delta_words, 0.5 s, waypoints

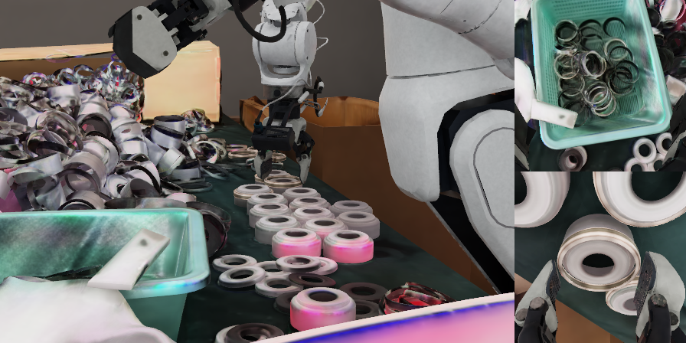R 48 284 1309, 0 100 0, -94 0 34, 70. L -125 35 747, -82 57 5, 5 -2 100, 120. Camera 317, 0 20 98, 100 0 0

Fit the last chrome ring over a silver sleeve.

R right 1 down 11 tipaway 0 close 15
